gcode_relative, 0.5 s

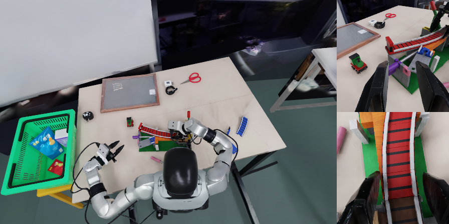R 297 28 96, 9 59 -80, 99 -14 0, 50. L 210 291 175, 74 -65 -17, -66 -75 0, 30. Camera -153 31 1095, 51 2 -86, -1 -100 -2

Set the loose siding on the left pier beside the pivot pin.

T1 G91 G1 X15.5 Y-90.6 Z39.0 A-7.7 B3.8 C-10.4 S56.4
